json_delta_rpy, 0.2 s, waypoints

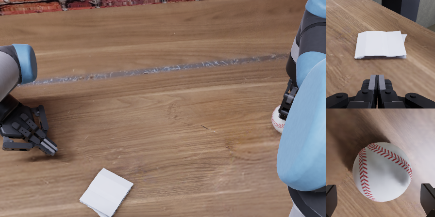R 541 -342 92, 0 0 -100, -77 64 0, 81. L 529 202 59, -57 -68 -45, -77 64 1, 1. Camera 9 32 888, 57 -9 -81, -16 -99 0

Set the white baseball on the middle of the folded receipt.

{"right": {"position": {"x": 0.1, "y": -0.3, "z": -0.2}, "rotation": {"roll": 0.0, "pitch": 0.1, "yaw": 0.0}}, "left": {"position": {"x": -0.3, "y": -0.2, "z": 0.2}, "grip": 0.00}}
